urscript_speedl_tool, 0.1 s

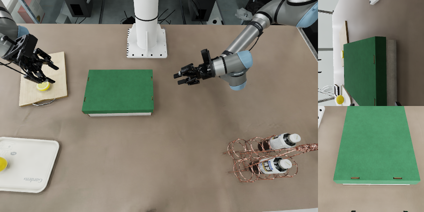R -431 597 427, 47 88 2, 4 0 -100, 70. L 124 639 455, -88 46 -4, 46 89 2, 60. Camera 799, 5 90 43, 100 -5 0

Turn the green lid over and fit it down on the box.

speedl(in_tool([0.000, 0.000, 0.000, 0.00, 0.00, 0.00]), a=5) # right
rq_move(51) # right
speedl(in_tool([0.000, 0.000, 0.000, 0.00, 0.00, 0.00]), a=5) # left
rq_move(80) # left
